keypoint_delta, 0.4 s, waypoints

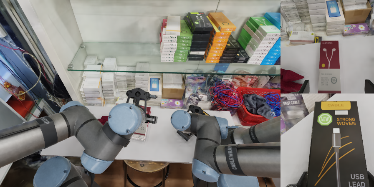R 263 750 403, 39 85 35, 66 0 -75, 88. L -9 566 360, 11 83 54, 98 0 -20, 88. Camera 773, -1 75 66, 100 2 0

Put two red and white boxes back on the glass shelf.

R500500500 L492620512499500499499500499
